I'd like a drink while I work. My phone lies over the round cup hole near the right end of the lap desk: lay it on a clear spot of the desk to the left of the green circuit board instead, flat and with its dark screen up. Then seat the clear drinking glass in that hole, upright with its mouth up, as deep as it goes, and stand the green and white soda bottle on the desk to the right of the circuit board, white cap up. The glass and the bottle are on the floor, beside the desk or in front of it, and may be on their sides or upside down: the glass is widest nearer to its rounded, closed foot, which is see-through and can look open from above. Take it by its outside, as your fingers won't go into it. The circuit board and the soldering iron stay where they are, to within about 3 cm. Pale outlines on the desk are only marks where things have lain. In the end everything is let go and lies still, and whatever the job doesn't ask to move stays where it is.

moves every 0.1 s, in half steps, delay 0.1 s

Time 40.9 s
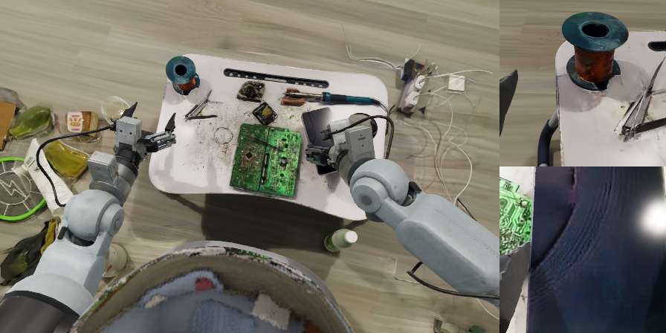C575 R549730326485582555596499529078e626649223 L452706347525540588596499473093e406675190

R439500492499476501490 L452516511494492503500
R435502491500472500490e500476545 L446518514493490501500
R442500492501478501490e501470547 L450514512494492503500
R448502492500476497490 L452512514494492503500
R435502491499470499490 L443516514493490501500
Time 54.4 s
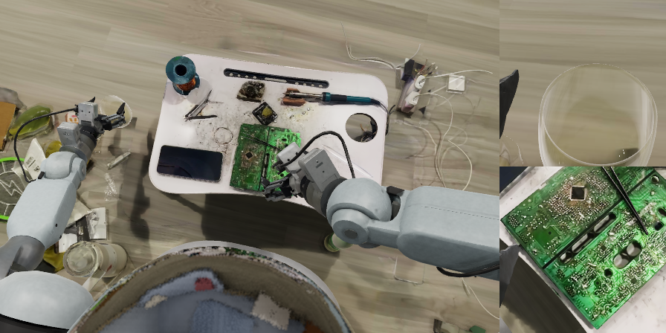C575 R521712305465582545578499562092e626608248 L401771380515551585598502481092e395681241

hold
L500524500
L500546500500498500500
L503562494
L500560494
L496554496
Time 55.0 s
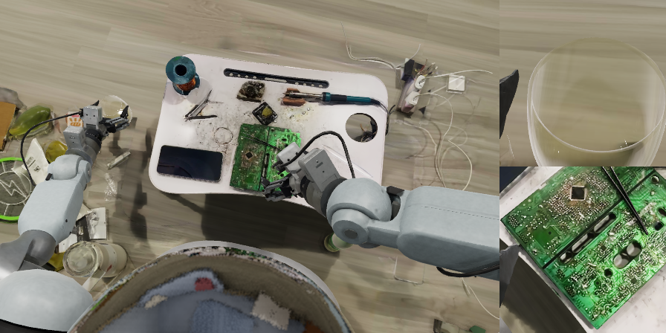C575 R521712305465582545578499562092e626608248 L402778381515550585598501482092e400683245

L496552496
L497544494
L497534494
L497520497497498500460
L500510497497500500460
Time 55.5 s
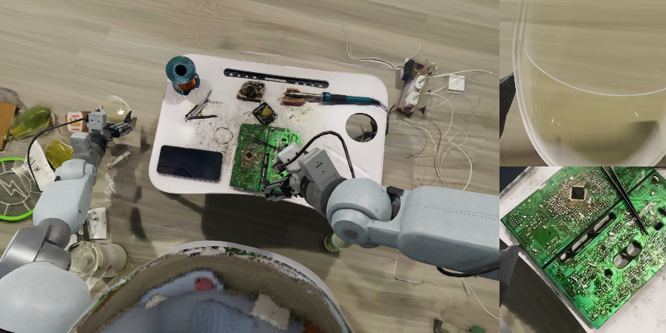C575 R521712305465582545578499562092e626608248 L401788380514550585598501483088e406686253

L501502499499500501460
L501502499500500500460
L501502499500500500460
L501502499500500500460
L503488500
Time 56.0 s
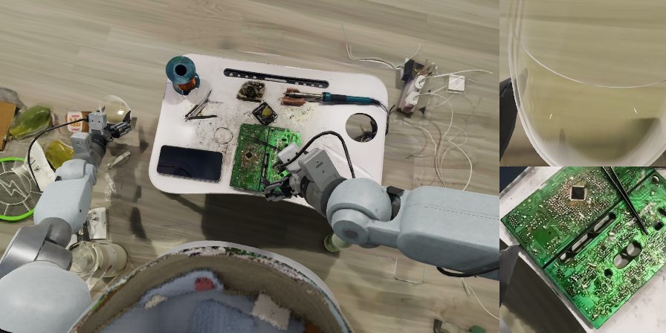C575 R521712305465582545578499562092e626608248 L401788380514551585598501483083e406686252

L503474500
L500440503
L501410510
L507432513
L514466511
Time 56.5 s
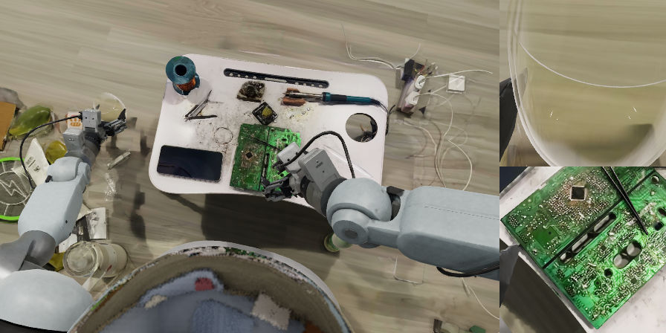C575 R521712305465582545578499562092e626608248 L400779379513552584599502483083e399683244

L508494503
hold
L500496503
L500496503
L500496503
L501496504
L501496504
L500496503
L500496503
L500498503
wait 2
L500496503
L500496503
R513498496500506500500 L501468499500502500490
R528496492499512501500 L503438492500504500490
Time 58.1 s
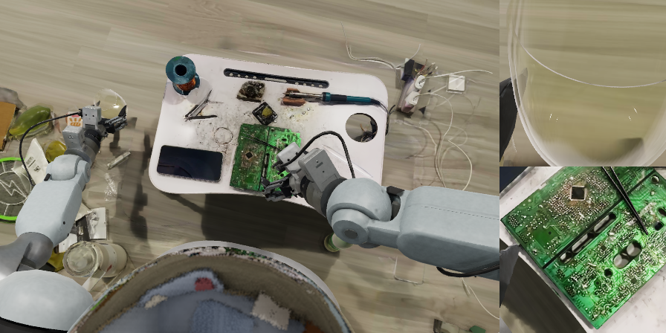C575 R521712305466582545579499562092e627608247 L401776379515551584598501482083e397682242

R534498489499516501500 L504418493503506500490
R523498495500510500500 L511440497503506500490
R520498492500510500500 L513444496
R528498489499512501500 L510434490500506500490
R533498488497514500500 L509418492503508500490
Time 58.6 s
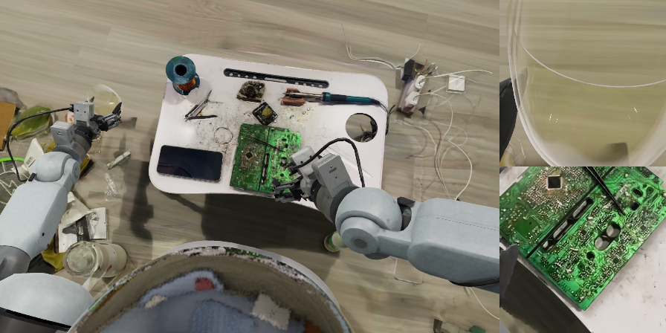C575 R528711303470582549585499553092e629608241 L402762376517552584598501479083e388676234

R523500492497510500500 L509440497503506500490
R521496493500510500500 L511444494
R528496492500514500500 L509436489500504500490
R533496490500514500500 L507418493503508500490
R521498493500510500500 L507440496503506500490
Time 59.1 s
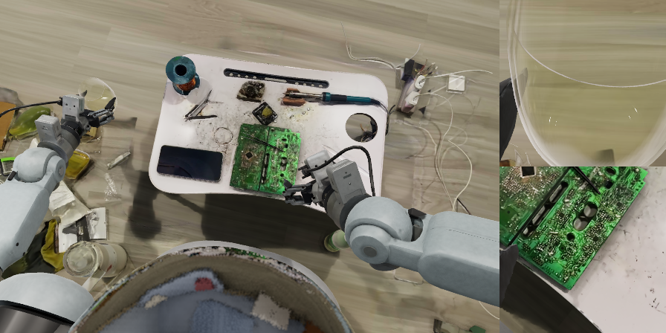C575 R535711301476583551590500543092e632609235 L403746374521552583597501475083e380667228

R524498493499510501500 L509446492503504500490
R528498492499512501500e510510465 L510438487500506500490
R535498490499514499500 L507422490500506500490
R521498490500510500500 L507440496e489478483
R520496492499510501500 L511446492503506500490e492482480
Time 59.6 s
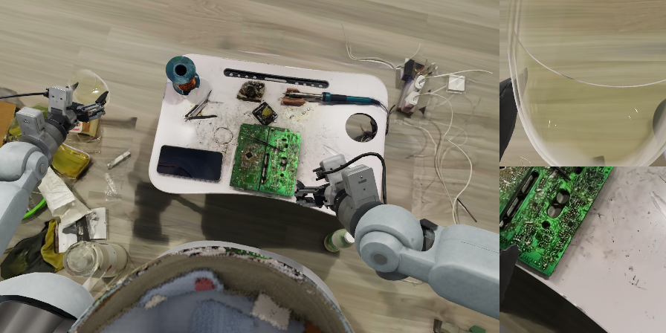C575 R542710300481583552594500534092e634610227 L405731372524551582596501471083e374658224

R528498492499512501500 L513436487500506500490
R534496492500514500500 L513420490501506501490
R524498493500510500500 L513440496503506500490
R521498493500510500500 L520450492501506499490
R530496493499514499500 L527444485500506500490
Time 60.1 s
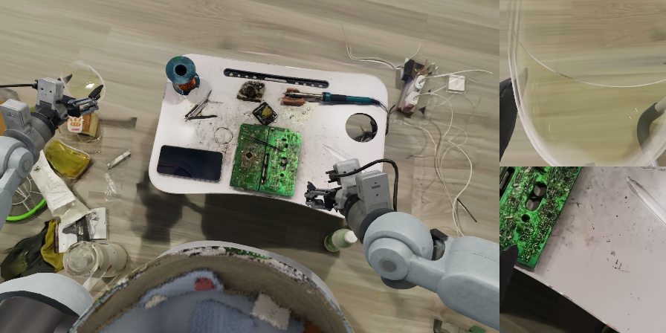C575 R548709298486583554597501524092e635610220 L407717369528551581594501467083e371652219

R533496490497516500500 L535428488503508500490
R521496496500510500500e503508472 L526448492503506500490
R524496496500510500500e502508470 L535458490501508501490
R530498490500512500500 L550460485500508500490
R534496492500514500500 L562448487501510499490
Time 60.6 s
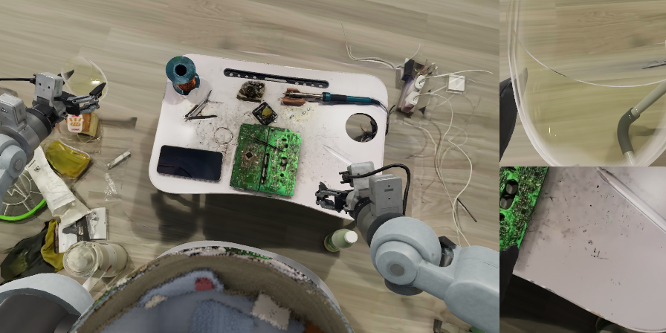C575 R555709296492584554599501513092e636611214 L415705365532551579592502461083e369647216

R521498493499510501500 L544464491501506499490
R523498495500510500500 L548476492501506501490
R530496493500512500500 L561484488500506500490
R535496490500514500500 L578482485500508500490
R524496493500510500500 L554486489500506500490
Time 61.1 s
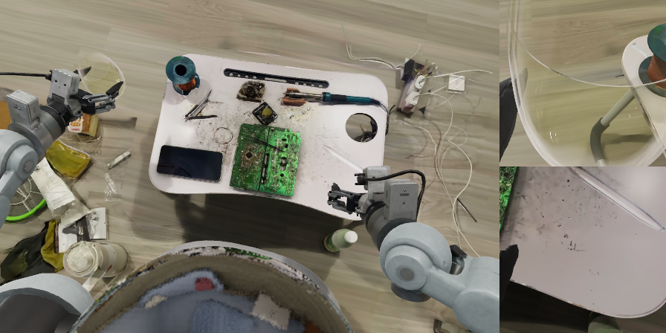C575 R562708294498584554600501503092e636611207 L428698362537551578590501456083e369647216

R523498495499510499500 L557492492501506499490
R530496493499514499500 L565502492500506500490
R534494492500516500500 L579502487500508500490
R523496495501510501500 L555498491
R524496496500510500500 L555502491500506500490
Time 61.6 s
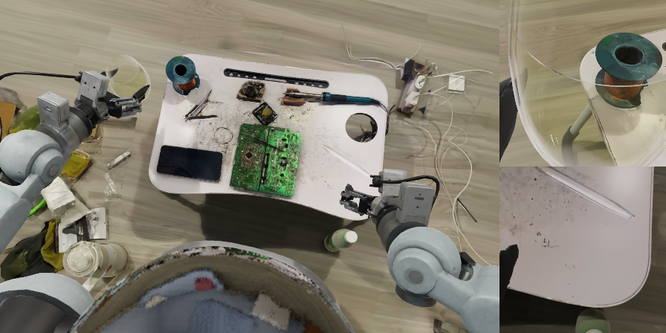C575 R569707293504585553600501492092e636610201 L444698360540551576588501452083e369649221

R530496493500512500500 L565504492
R534494495500514500500 L578504488500508500490
R524496496500510500500 L557502489501506499490e495498530
R525494497500510500500 L551502492503504500490e497500531
R531494495500514500500 L564504491501506501490
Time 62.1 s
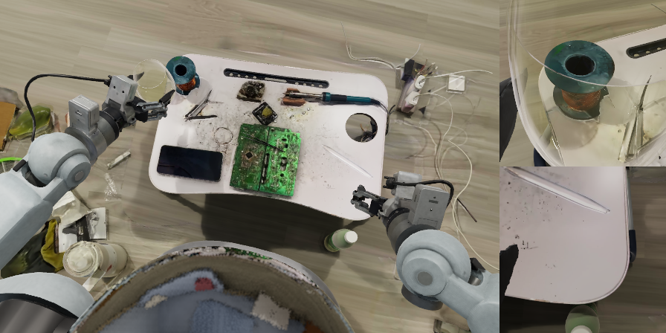C575 R575707291508585552598501483092e636610196 L458699358543551574586501449083e370651227

R537494495500516500500 L579504487500508500490
R524496496500510500500 L555502494
R527496496500510500500 L554502492500506500490
R534496495499514499500 L562504492e514522534
R540496495500516497500 L578504488501506499490e519528540
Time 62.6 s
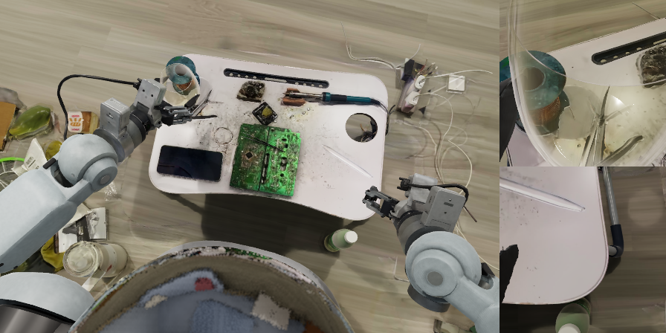C575 R582706289513586550596501472092e635610191 L473701356546552572584502445083e373657234

R527496499501510499500 L557502489500506497490
R528496495500510500500 L552502491500506500490
R533496493500514500500 L562502492501506501490
R538496493500516500500 L576504489501506499490
R527496496500510500500 L552502493e515514536
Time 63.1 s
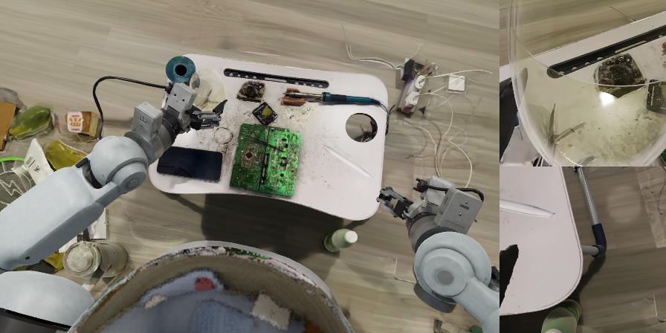C575 R589705287519586548592501462092e634610187 L489702353550551570581502441083e379665241

R530496496499512499500 L551504492500504500490e512508541
R534496495499514499500 L561506494500506500490
R538494496501514499500 L575506488499506499490
R530496496500510500500 L550504493
R528496495500512500500 L552502493501504501490e521510538
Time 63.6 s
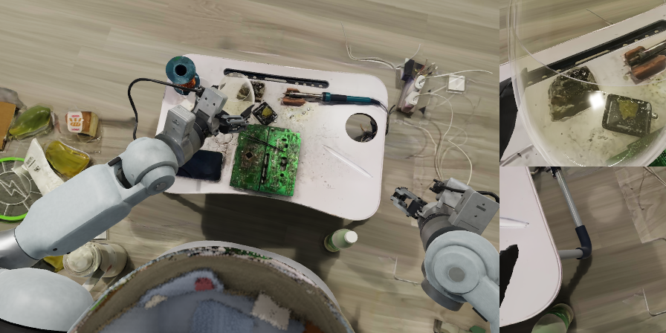C575 R596705286524586545588501453092e633611183 L504703351553551568579501438083e386672249

R534496495499514499500 L561506494501506501490e525510548
R538496493499516499500 L575506488500508500490
R528496497501510499500 L550506493
R528496495500510500500 L550504493501504499490
R533496493500514500500 L561506494501504501490e532508541
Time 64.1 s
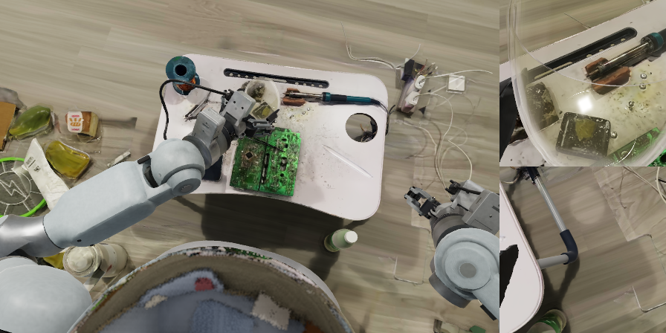C575 R602704284528586542583500444092e632611180 L519704349555551566576501435083e395677256

R541494493500516500500 L575508488500506500490e540510553
R528496495500510500500 L552502493
R530496496500512497500e499492499 L550506493500504500490
R533496493499514499500e500492500 L561506494501506501490e541508539
R535498490497514500500 L575506488500506500490e546506547
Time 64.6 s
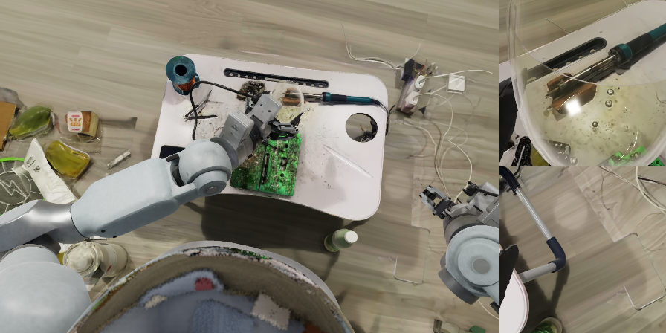C575 R610703283533586538576500435092e631611178 L534706347558551564573501432083e404680264

R528498495500510500500 L550504493
R528498495500510500500 L551504492500504500490
R533496493500514500500 L561508494501506501490e542502534
R540494492499516499500 L575508491500508500490e550500543
R528496495499510499500 L550506496
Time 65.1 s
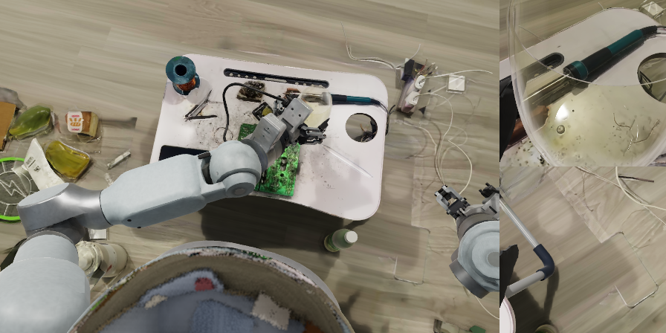C575 R617703281536587533569499427092e631610177 L550707345561551561570501429083e414682273

R516496499 L548508498501504501490
R506498500 L561512496
R504498501 L574514492500506500490e553494537
L548512495e531484540
L544516505503504500490
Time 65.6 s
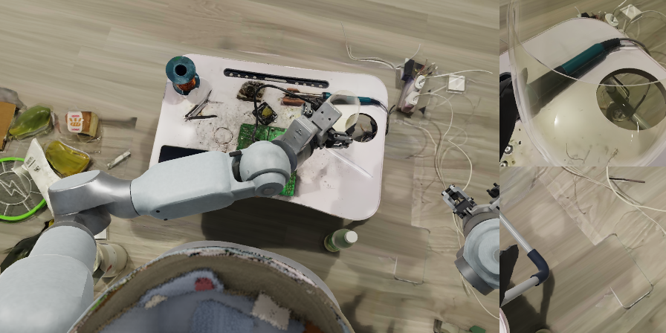C575 R619702280537587532567499426092e631610176 L565710343563551558567501426083e426682279

L559524503503506500490
L566530499501506501490
L544522505
L534520506500504500490e528484529
L531522509e524478533
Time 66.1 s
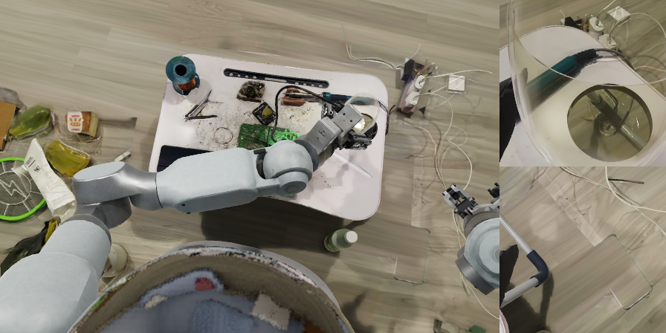C575 R619702280538587532566499425092e631610177 L578715343566551556564501423083e436682284

L530520510
L525520503500502503490
L520514503
L516510504500502500490
L514508503e508488517
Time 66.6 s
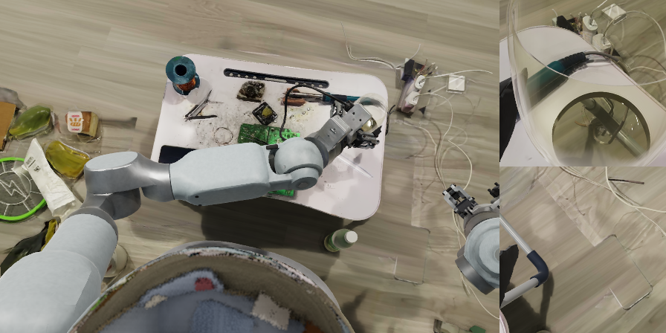C575 R619702280538587532567499425092e631610177 L584720345566551555563501422083e442679288

L514508503e510486518
L513506504503502500490
L513508502
L510506502
L507500499
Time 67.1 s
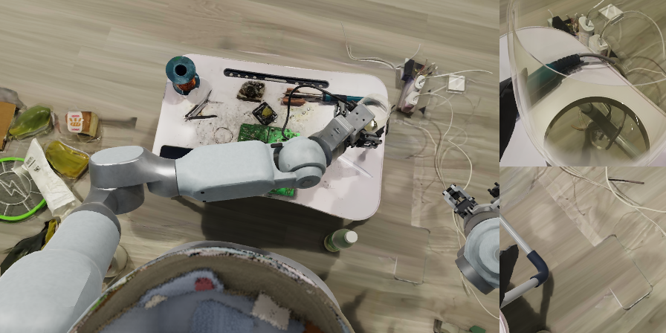C575 R619702281538587532567499425092e631610177 L586722346567551554562501422083e444677290

L503496500
L503496500
L503496500
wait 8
L497522494500502500490
L494540491
L490548493499502504490
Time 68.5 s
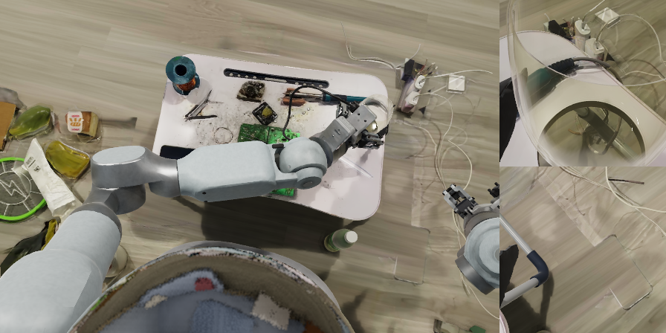C575 R619702281538587532567499425092e631610177 L587723345568550554561501421083e444678290

L490542498
L494530503
L497528500
L499524499
L499518501
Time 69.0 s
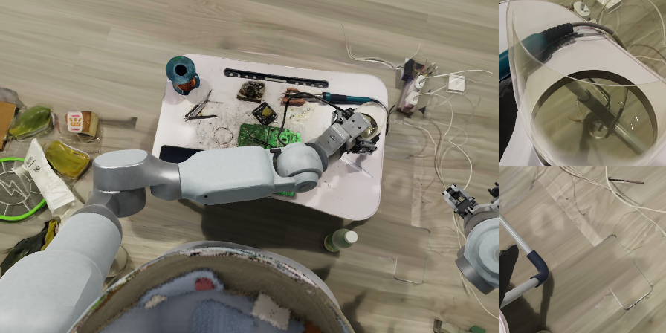C575 R619702281538587532567499425092e631610177 L586731344568551553561502420083e444679289

L497518500
L499516499
L499520499
L497518500
L497512500
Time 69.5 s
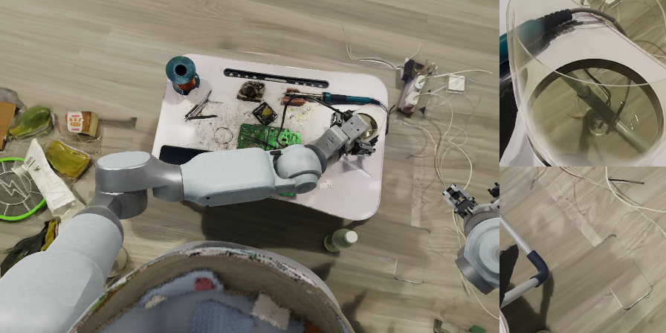C575 R619702281538587532567499425092e631610177 L586735344568551553561502420083e445679288

L497506500e499494507
Le499494507
hold
L497502500
L497502500
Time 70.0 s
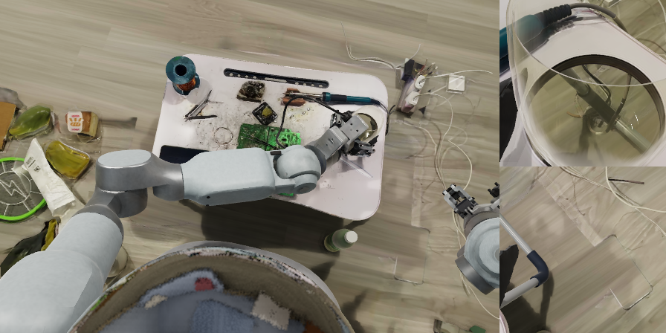C575 R619702281538587532567499425092e630610176 L586735344568551553561502420083e445679289

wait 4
R482520487504488499500 L499502501500500500514
R462538473509474497500 L499502501500500500510
R462540461503480500500 L500502500500500500509
R466536466501484501500 L480484486500500500505
R466532474506480500500 L461468471
